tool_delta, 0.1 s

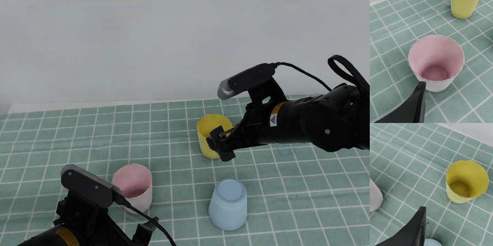R 78 415 367, -37 74 56, 83 0 55, 99. L -112 466 239, 38 62 68, 87 1 -50, 99. Camera 575, -3 73 68, 100 4 0

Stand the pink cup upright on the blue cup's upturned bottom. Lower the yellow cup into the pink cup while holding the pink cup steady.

R511513559498502502501 L503471494509518492501
